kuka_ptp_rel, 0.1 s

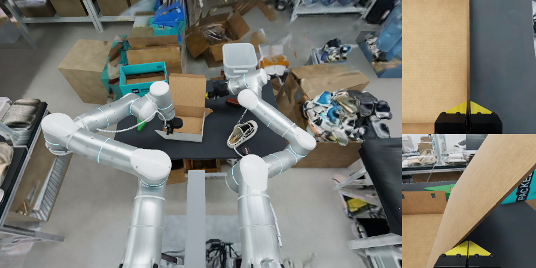R joints 19 65 -8 106 -65 37 38, 887 -24 153, 11 84 -53, 99 -14 -1, 0. L joints 107 76 11 117 82 22 -31, 632 206 87, 0 0 -100, -99 13 0, 3. Camera -117 -18 1266, 53 2 -85, 0 -100 -2

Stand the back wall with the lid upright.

R: PTP_REL {A1 -0.12, A2 0.35, A3 0.03, A4 0.62, A5 -0.11, A6 0.13, A7 0.31}
L: GRIP(0.0)
